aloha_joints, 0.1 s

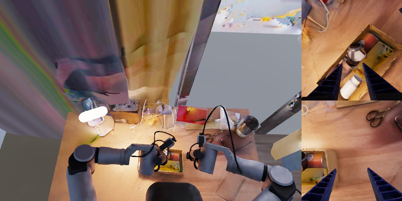R joints -64 -67 71 -122 -57 73 -10, 355 -210 132, 31 -3 -95, -7 -100 0, 69. L joints -74 41 -77 -112 49 67 45, 368 -18 134, 34 -29 -89, -76 -64 -8, 47. Camera 72 35 1328, 46 1 -89, 3 -100 0
[-1.299, 0.711, -1.351, -1.949, 0.847, 1.172, 0.783, 0.45, -1.118, -1.178, 1.236, -2.131, -0.991, 1.277, -0.175, 0.66]

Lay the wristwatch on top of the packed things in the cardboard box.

[-1.265, 0.711, -1.370, -1.967, 0.758, 1.145, 0.757, 0.45, -1.118, -1.178, 1.236, -2.131, -0.991, 1.277, -0.175, 0.67]
